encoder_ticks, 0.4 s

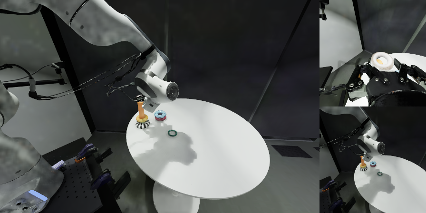R joints -15 17 -2 -124 70 105 41, 554 60 219, 18 89 -42, 98 -20 -1, 81. Camera 187 -487 513, 60 63 -49, 72 -70 -2
1875,2247,2027,639,2848,3243,2518,81

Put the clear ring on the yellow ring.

1884,2255,2034,612,2872,3271,2486,68
